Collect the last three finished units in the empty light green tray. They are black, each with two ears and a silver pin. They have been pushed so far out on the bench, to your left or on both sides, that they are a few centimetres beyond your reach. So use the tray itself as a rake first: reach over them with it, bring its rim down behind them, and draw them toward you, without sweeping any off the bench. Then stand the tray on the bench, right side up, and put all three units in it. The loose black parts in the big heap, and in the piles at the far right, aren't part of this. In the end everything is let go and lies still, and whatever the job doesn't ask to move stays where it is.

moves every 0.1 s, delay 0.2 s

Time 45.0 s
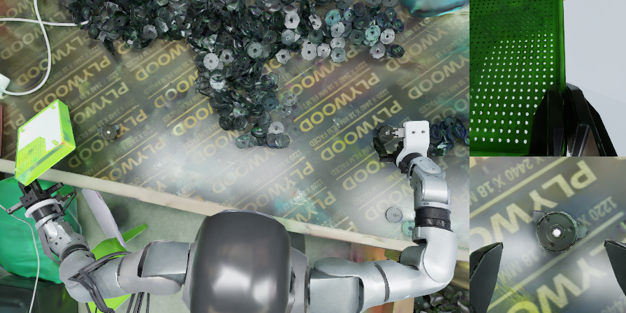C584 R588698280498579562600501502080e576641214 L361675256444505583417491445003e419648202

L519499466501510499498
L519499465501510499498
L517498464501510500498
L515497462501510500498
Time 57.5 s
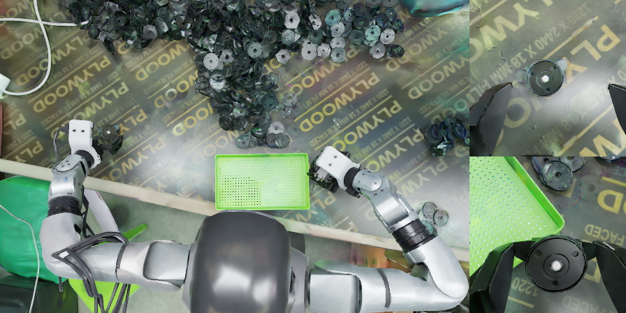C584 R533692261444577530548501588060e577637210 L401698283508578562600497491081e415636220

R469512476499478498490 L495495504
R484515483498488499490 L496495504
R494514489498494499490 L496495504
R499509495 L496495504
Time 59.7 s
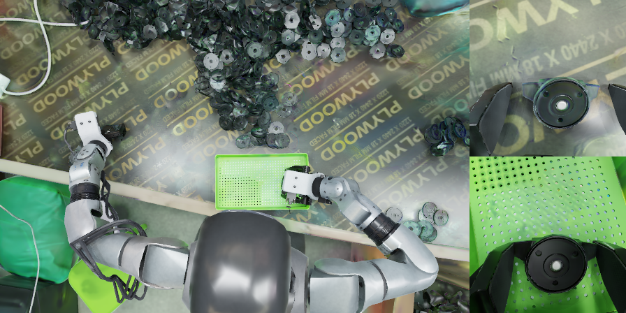C584 R520705251438578510519502598062e573649213 L398708290488578562598499520081e418648226

L503502499
L503502499
L503502500
L503501501
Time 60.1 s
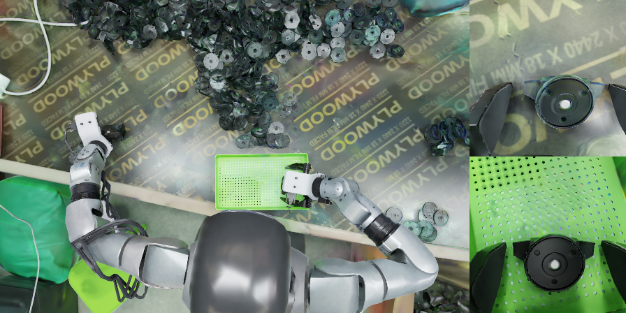C584 R520705251438578511520502598075e573649212 L398709290488578561598500520081e419649226

L502501501500501500460
L502501500500501500460
L502501500500501500460
L502501500500500500460
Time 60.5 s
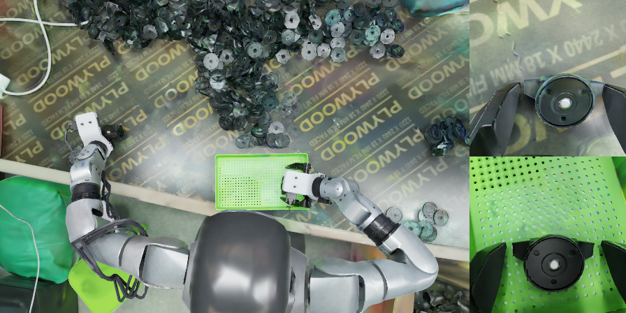C584 R520705251438578511520502598075e573649212 L398709290488578561598500520060e419649226

L500501499500500500460
L500501499500500500460
R501495500
R502490500
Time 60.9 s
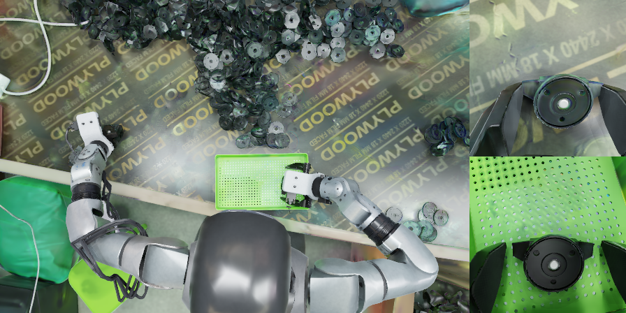C584 R520705251438578511519502598075e573648212 L398709290488578562598499519060e419649226

R504476501500501500500
R506465500
R518464502500506501500 L499493499
R527468504500510502500 L499484499
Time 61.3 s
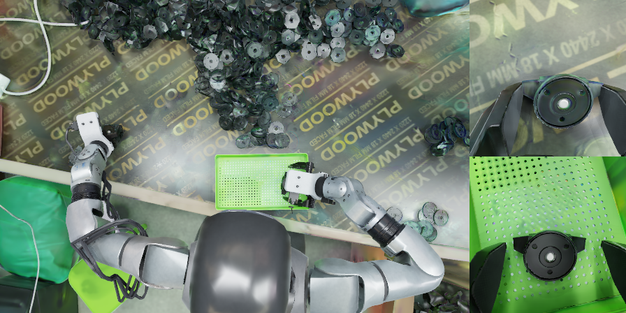C584 R522698251440579512520501598075e575643211 L398709290488578562598499519060e418648225

R543477510501516503500e505469476 L507469500500503500490
R553481517502519503500e502473477 L514456505502507500490
R562484522504522502500 L536463504502518498490
R563483525505522501500 L554474504503526497490
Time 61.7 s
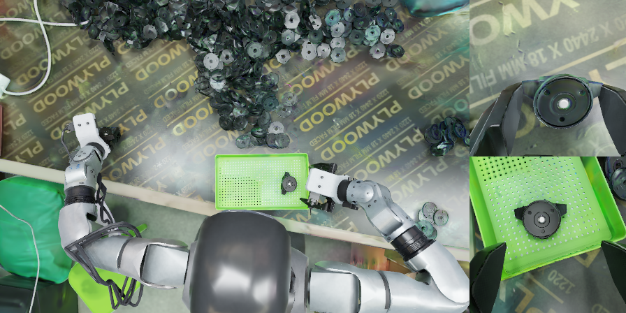C584 R537692251442579519537505593075e578632205 L399702287489580559599502516060e416643223

R561485523505521501500 L567483504504533497490e498488492
R560486521504520500500 L571485505505536498490e499494496
R547490515503516500500 L571487503504538499490
R534493510501512500500 L571491498503539500490
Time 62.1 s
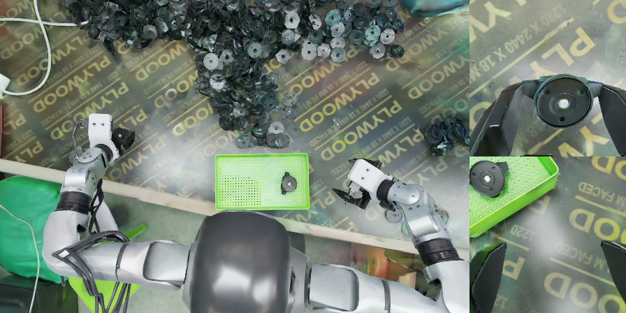C584 R558688257448578534558503581075e577627201 L419697286513580559598498482060e415636221

R518496505501507500500 L572493495502540500490
R509497503501503500500 L572496490501540501490
R504498502e500504498 L570499479500539501490
R504498502 L570503469499538502490
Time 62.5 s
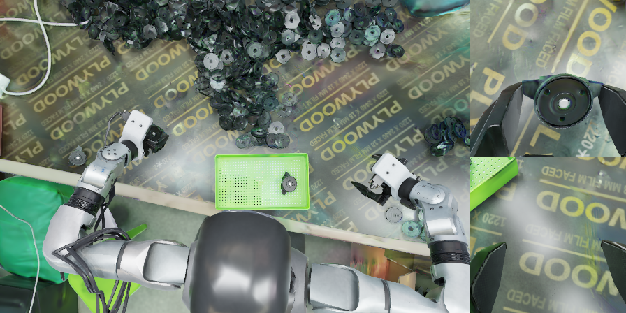C584 R565687259452578539565502576075e577627201 L444693286540577550578499438060e415636223

R505499502 L571502461499539501490
R505499502 L573500458499539501490
R503499501 L569501455499538502490e514530522
L567502454499537502490e521533529
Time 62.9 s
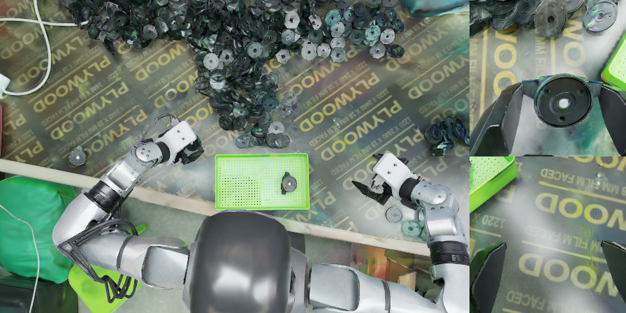C584 R566686259452578540566502575075e577628200 L471692274559577526542499409060e418642229

L565502455500537503490
L565502455500538504490
L555509459500533504490
L542515465499527504490
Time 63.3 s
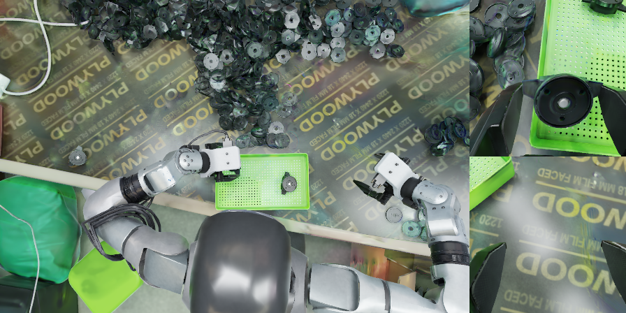C584 R566686259452578541566501575075e577628200 L497691259565576498496500400060e427653240

L522517480499515503490
L510515491501508502490
L503508498502503501490
L504501499
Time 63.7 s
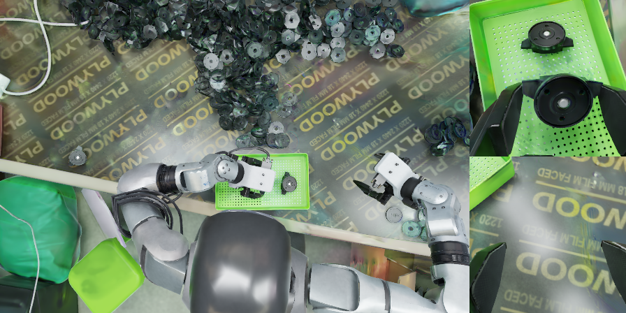C584 R566686259452578541566501575075e577628200 L507696250560578482474498404060e438657248

L503498500
L503498501
L503498501
L503497501
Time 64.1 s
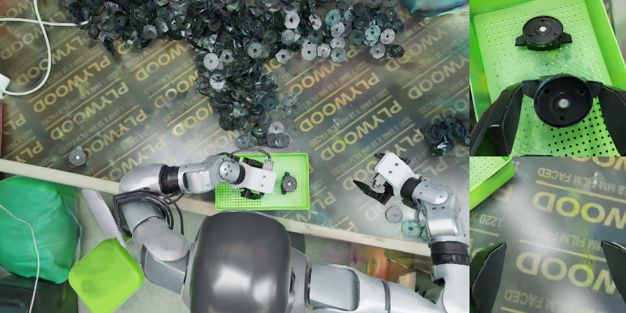C584 R566686259452578541566501575075e577628200 L508697250559578481472498404060e439658248

L502497501
L502498501
L501498500
hold
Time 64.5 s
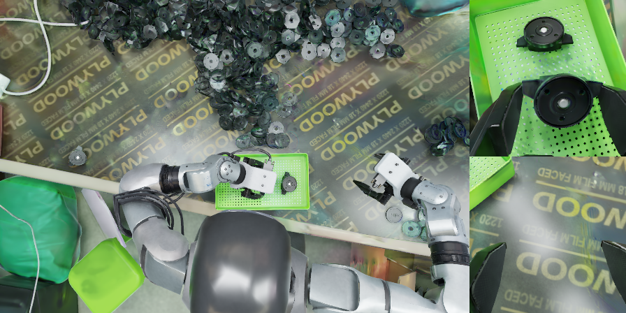C584 R566686259452578541566501575075e577628200 L508697250560578482472499404060e439658249

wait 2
L500505500
L500511500
L500519501
L500525501499500500490
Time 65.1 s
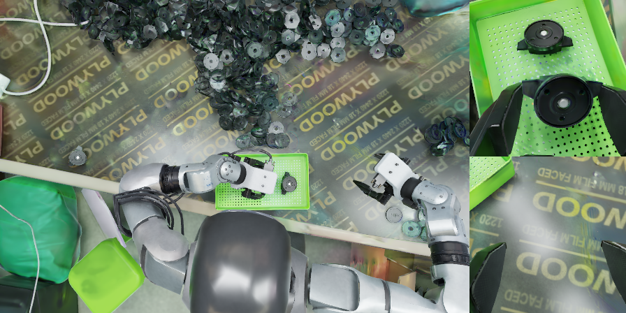C584 R566686259452578541566501575075e577628200 L509698250560578482471500404060e439658248

L500520500
L499513500
L499506499
L499504498
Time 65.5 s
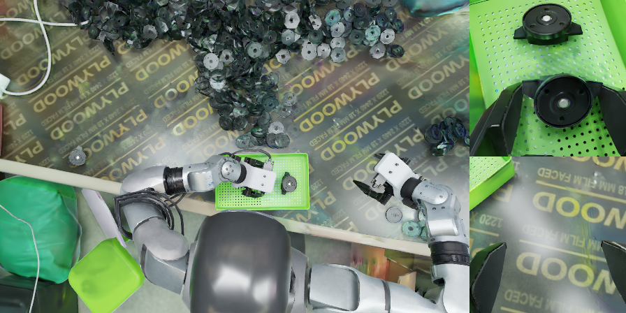C584 R566686259452578541566501575075e577628200 L509704251560578482471500404060e439660247

L499503498498500500516
L499502498498500500516
L499502498499499501513
L499502498
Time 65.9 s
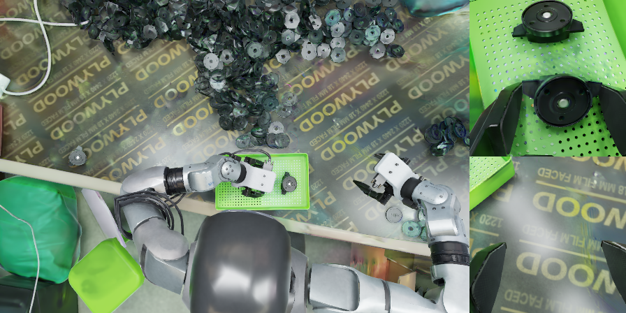C584 R566686259452578541566501575075e577628200 L509704251561577482471500404073e439660247

L499501498
L500500499
hold
L500493500
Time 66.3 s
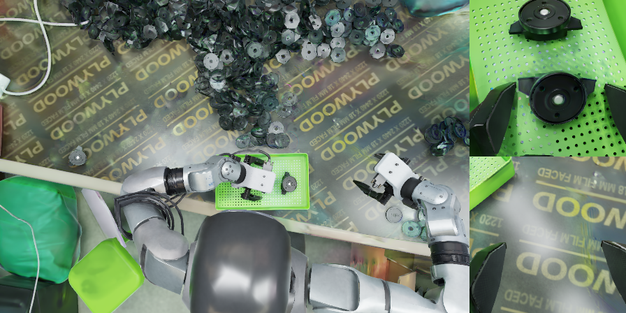C584 R566686259452578541566501575075e577628200 L508705250560578481471499404075e439660247

L499487501
L493473503500498500500
L487463505500496500500
L470467510500489500507
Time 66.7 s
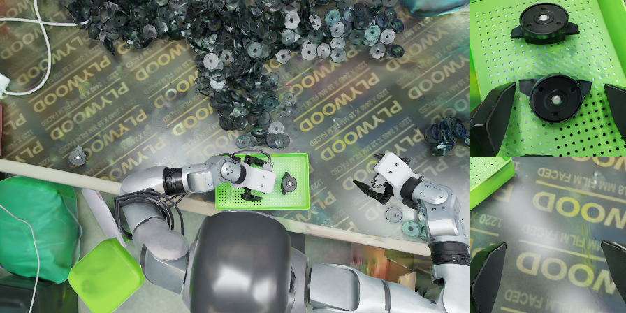C584 R566686259452578541566501575075e577628200 L508701251560578482472499404075e436658246

L456476514499482499507
L439487521500473499500
L435490526502469497500e457469444
L433491531504467497500e468462446
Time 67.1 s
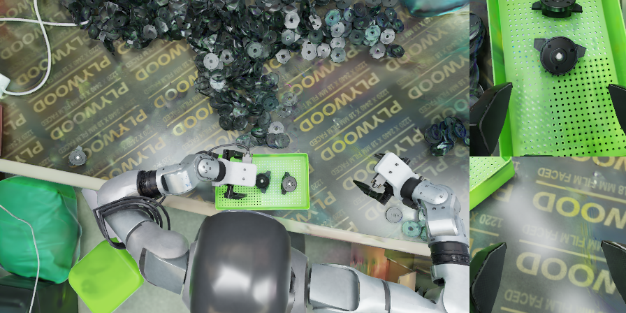C584 R566686259452578541566501575075e577628200 L491694255560579493494496400081e426650238

L434489537506467497500
L430487543508467498500
L429487544508466497500
L427486545509465498500
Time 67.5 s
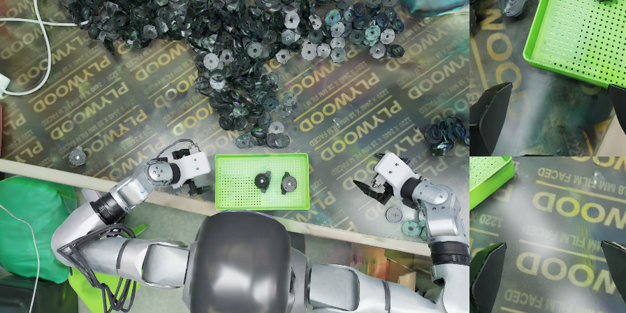C584 R566686259452578541566501575075e577628200 L464696260557581515536493407081e415639221

L425487542508465500500e499510477
L424491526505464501500e501513476
L421498511501463502500
L423499499500463502500
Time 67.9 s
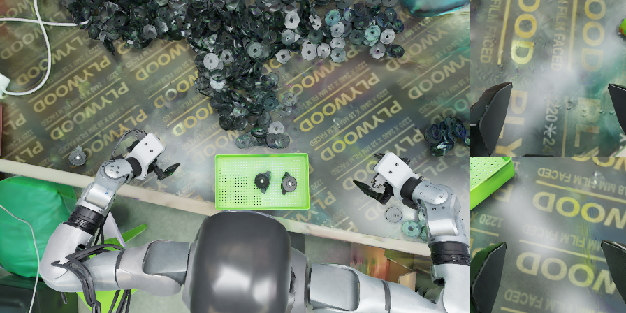C584 R566686259452578541566501575075e577628200 L439693273545577545572498431081e415636211

L426498496500463501500
L426498492500462501500
L424499490500461501500
L425500488500461501500
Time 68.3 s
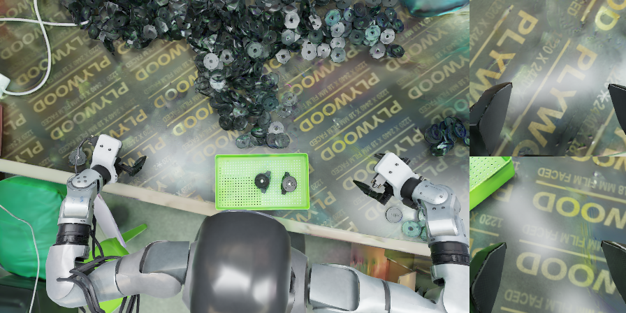C584 R566686259452578541566501575075e577628200 L414693272522578559595498468081e415639205

L426501486499461501500
L433503487499465501500e501513508
L439507486499468500500e501514512
L458510487498479501500
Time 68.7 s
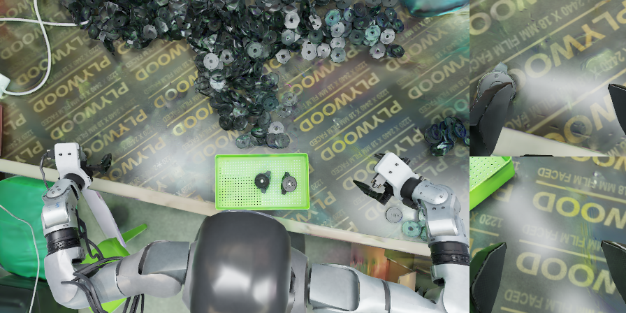C584 R566686259452578541566501575075e577628200 L390694270494577563599498512081e416642205

L473511486496487501500
L488507491497495501500
L493503494498497501500
L495501496
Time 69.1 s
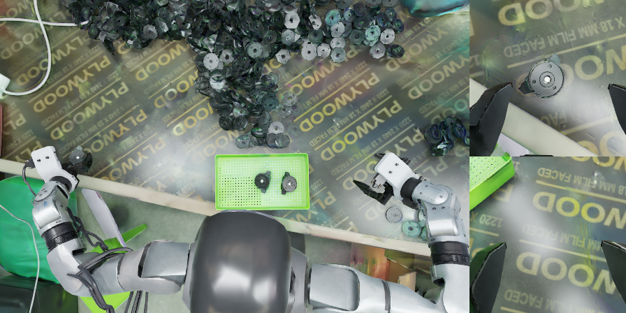C584 R566686259452578541566501575075e577628200 L381697267483578560595497531081e417646207

L496500497
L496500497
L496499497
L496499497
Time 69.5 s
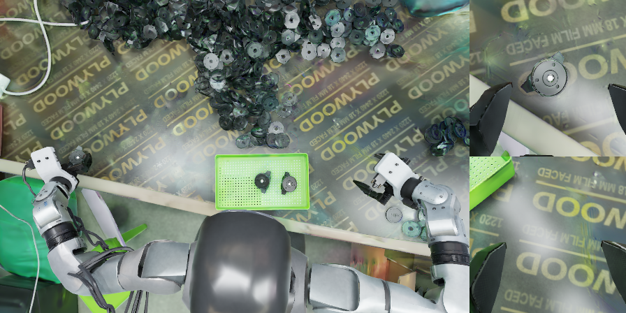C584 R566686259452578541566501575075e577628200 L380697267482578560595497532081e417646208

L497499498
hold
hold
hold
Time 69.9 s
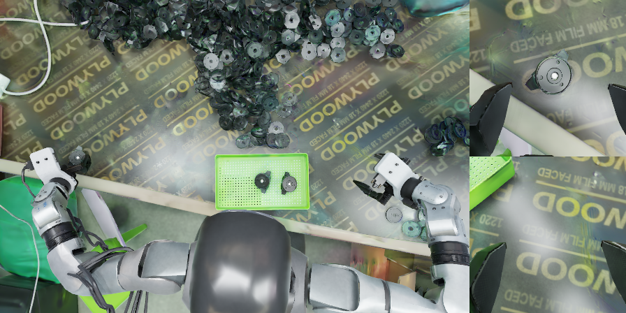C584 R566686259452578541566501575075e577628200 L380697266481578559595498532081e416646208

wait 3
L500504500499505502500
L499507500499510505500
L499515499498517508500
L498520500498522510500
L498524504498517508500
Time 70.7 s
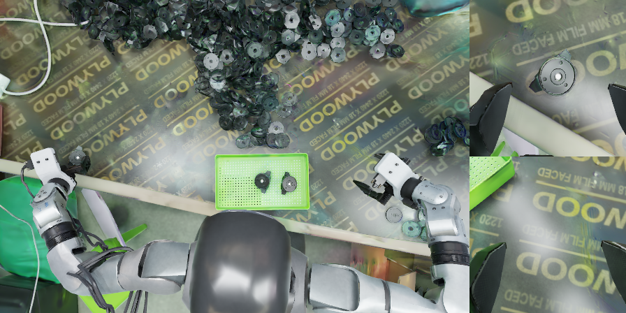C584 R566686259452578541566501575075e577628200 L379699266483578560597504523081e417647209

L498526506498511505500
L499522504497505502500
L498516500497502501500
L500510497497501500490
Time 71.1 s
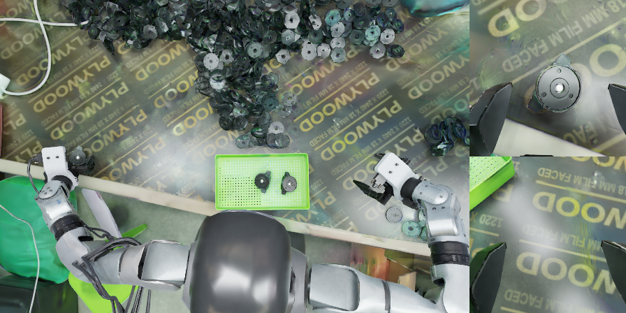C584 R566686259452578541566501575075e577628200 L378705270486576564599511507081e418650214

L502506498498501499490
L503504499499501499495
L503503500
L503502501
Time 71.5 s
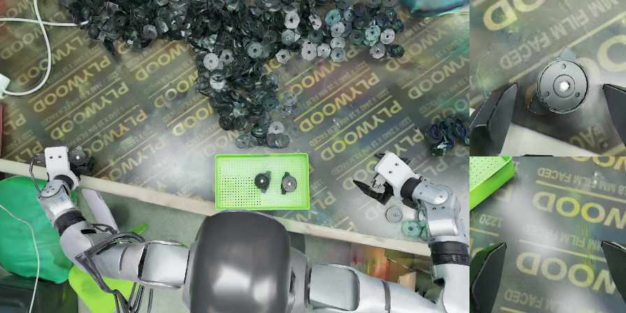C584 R566686259452578541566501575075e577628200 L377707269486578562599512507072e418652216

L503503501
L502502500500500499460
L501501500500500500460
L501501500500500500460
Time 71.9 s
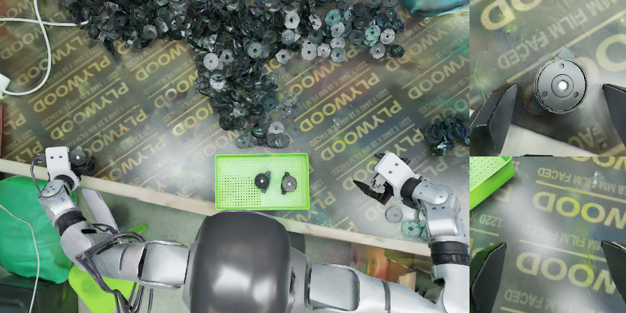C584 R566686259452578541566501575075e577628200 L378708269487577562599512506057e418652217

L501500501500500500460
L501501500500500500460
L500501499499500500460
L500493499
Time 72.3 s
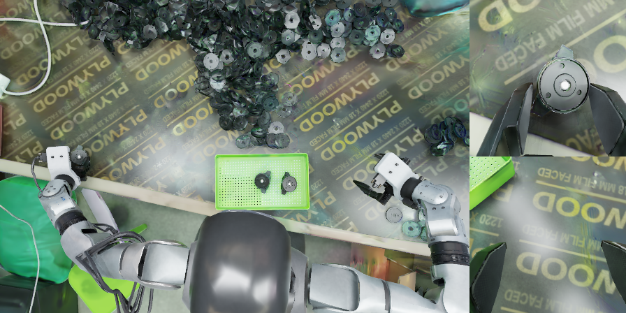C584 R566686259452578541566501575075e577628200 L378708270487577562599512506045e418652216

L500485499
L504471502501502500490
L509459507503505500490
L527463509503515499490
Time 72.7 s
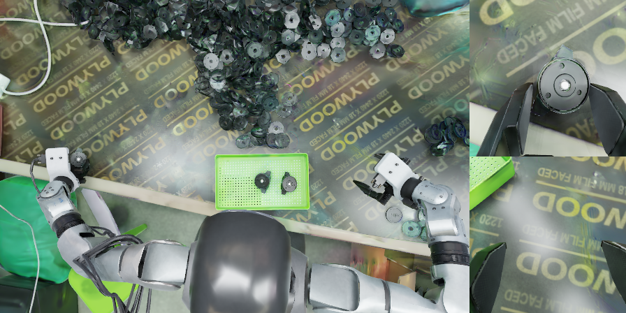C584 R566686259452578541566501575075e577628200 L378704268487579560599512505045e417648213

L542471512504523498490
L554481513504531498490
L560486514504535499490
L561490511504537500490e501500493
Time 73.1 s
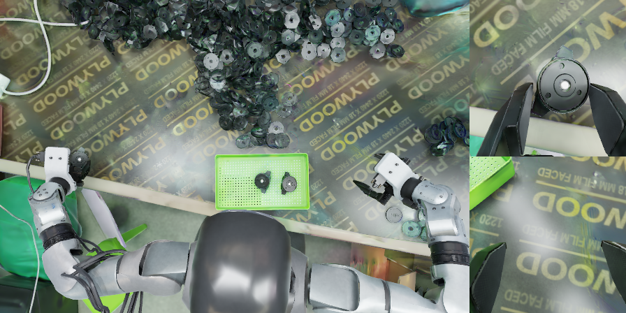C584 R566686259452578541566501575075e577628200 L389696268502579561598511482045e416642207

L560493508503537500490e501501496
L559494506502536501490
L560495504501537501490
L563496500501538500490
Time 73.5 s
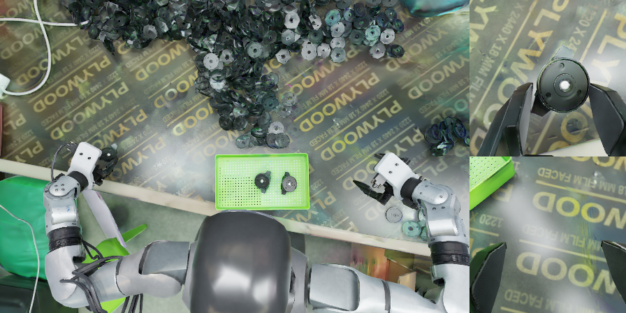C584 R566686259452578541566501575075e577628200 L411693270529578556581511442045e416640205

L565497495501537500490
L570497489501537500490
L573497483501537499490
L574497479501537499490e499502512
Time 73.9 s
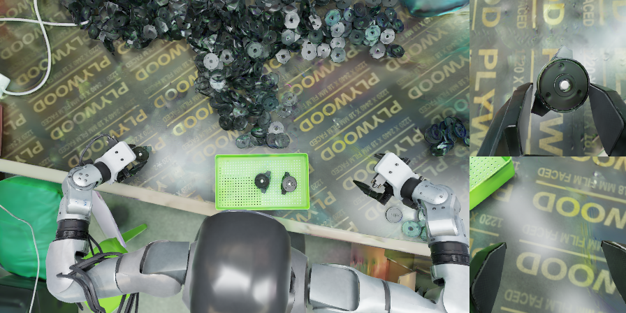C584 R566686259452578541566501575075e577628200 L433693268550578537547511413045e415639209

L573497478501536499490e500503518
L572498476500536500490
L572501472498536500490
L571503469497535500490
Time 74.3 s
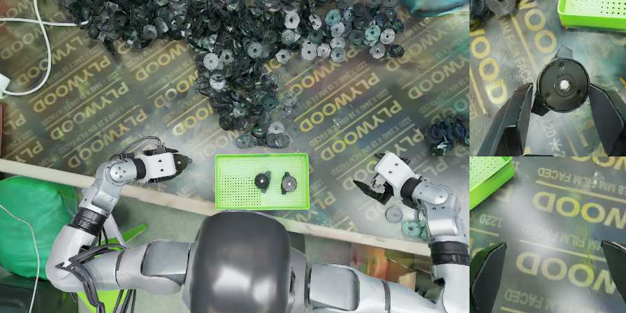C584 R566686259452578541566501575075e577628200 L460691262562577512503513401045e416641216

L569507466495535501490
L554514467494529503490
L539519474496522504490
L518519483497512504490
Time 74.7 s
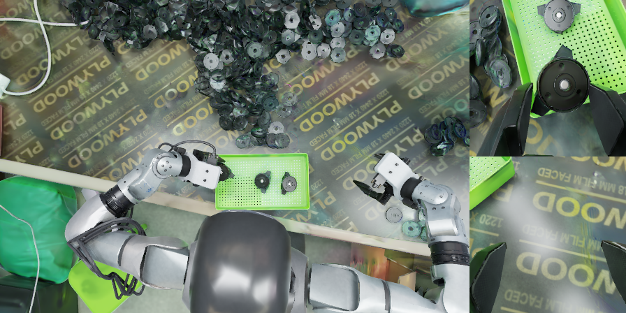C584 R566686259452578541566501575075e577628200 L486690255564575486462515409045e420648229

L508515493499506502490
L501509499
L502502500
L502499501
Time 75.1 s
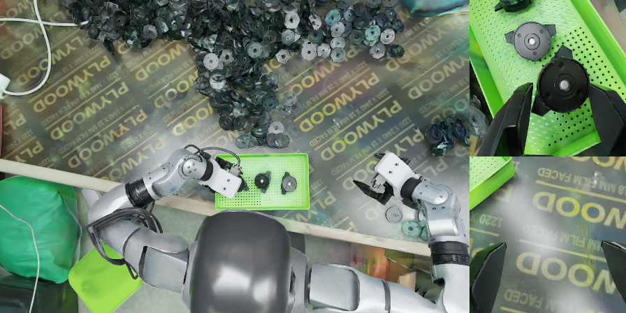C584 R566686259452578541566501575075e577628200 L490696250559577477453510412045e424655234

L502498501
L502498501
L502498501
L502498501
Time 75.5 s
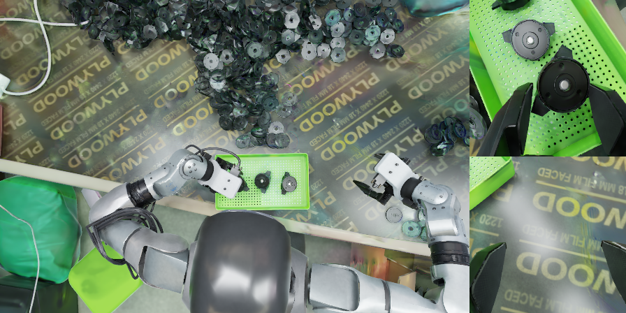C584 R566686259452578541566501575075e577628200 L490696250559577477452511413045e425655234

L502498501
L501499501
L501499500
hold
L501505500
L501510501
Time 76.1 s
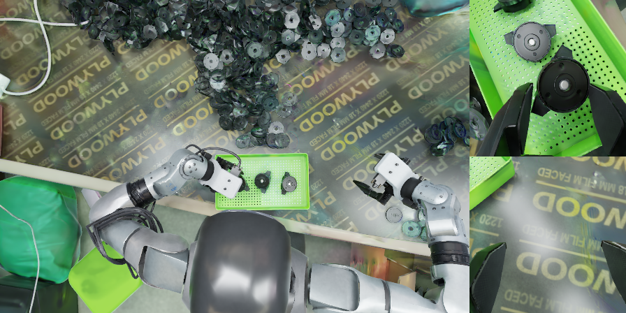C584 R566686259452578541566501575075e577628200 L490696250560577477452511413045e425656234

L500519501
L499524501
L499520500
L499513500
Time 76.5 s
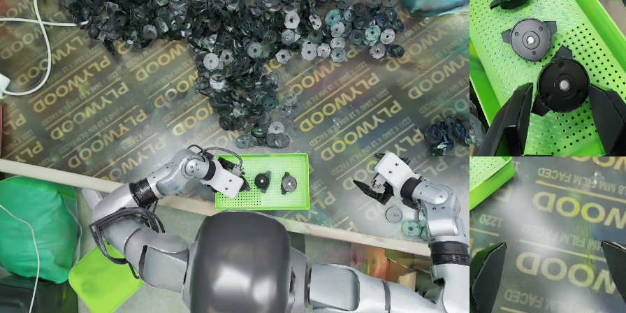C584 R566686259452578541566501575075e577628200 L491700251560577477452511413045e426657234

L499507499
L499504499
L499502499500500500516
L500501499500499500516
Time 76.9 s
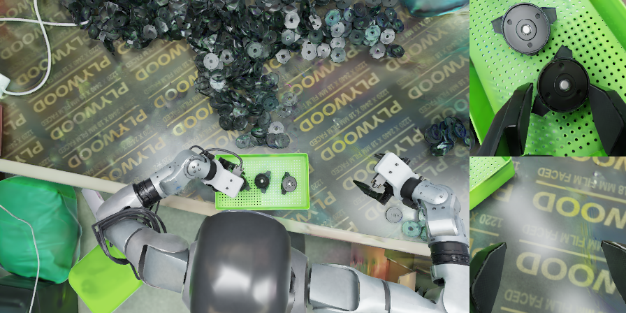C584 R566686259452578541566501575075e577628200 L491703251559577477452511413045e427659233

L500501499500499500513
L499501499
hold
hold
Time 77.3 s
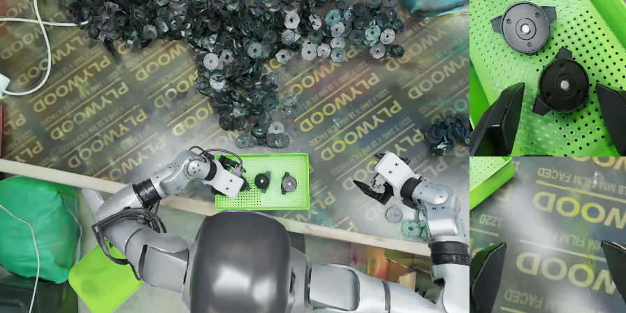C584 R566686259452578541566501575075e577628200 L491704251560577477452512413060e427659233

hold
L499496500
L499491500
L496478502
L494466502
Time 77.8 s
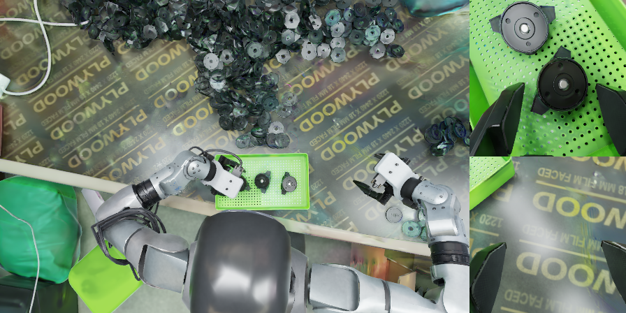C584 R566686259452578541566501575075e577628200 L490703251559578478452512413060e426657233

L493459503500500499522
L493458503499500499522
L494468503499500499511
L496477502
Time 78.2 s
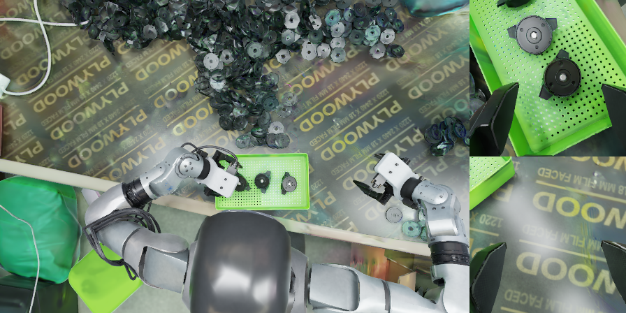C584 R566686259452578541566501575075e577628200 L487691252559578479452512413080e423653234

L498488501
L499494501
L500497501
L500498501
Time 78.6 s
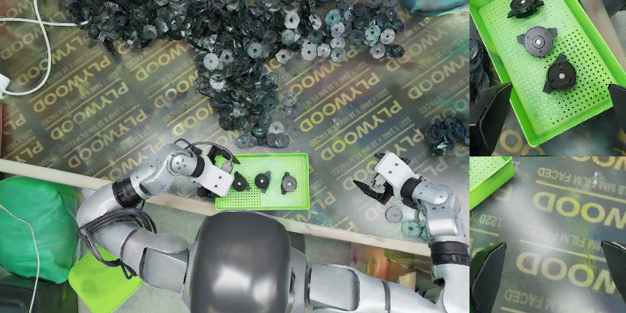C584 R566686259452578541566501575075e577628200 L486685252560577478452512413081e422649234

hold
L500499502
hold
hold
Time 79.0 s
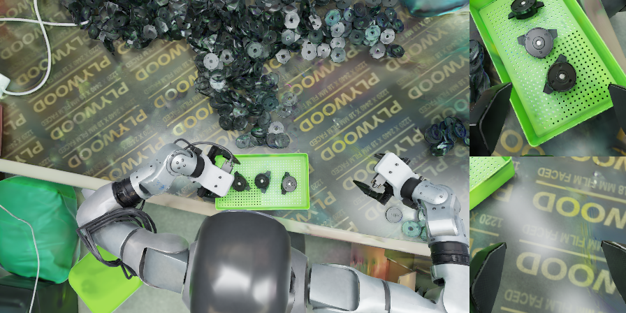C584 R566686259452578541566501575075e577628200 L486685252560577478452512413081e422649234

hold
hold
hold
hold
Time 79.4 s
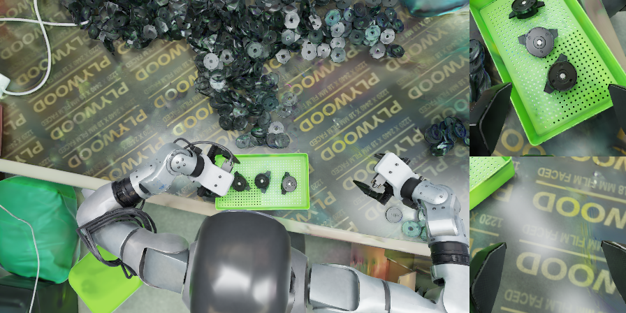C584 R566686259452578541566501575075e577628200 L486685252560577478452512413081e422649234

hold
hold
hold
hold
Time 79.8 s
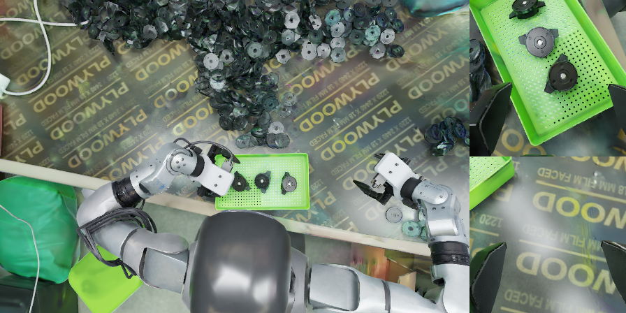C584 R566686259452578541566501575075e577628200 L486685253560577478452512413081e422649234

hold
hold
hold
hold
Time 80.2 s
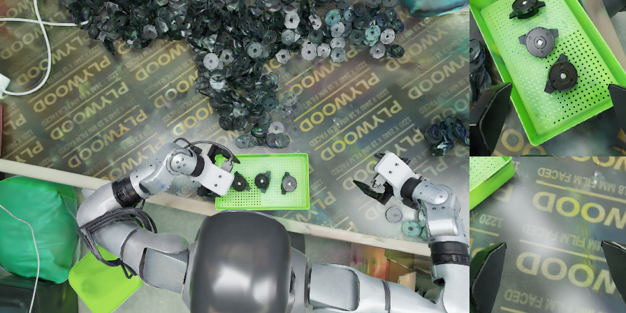C584 R566686259452578541566501575075e577628200 L486685253560577478452512413081e422649234

hold
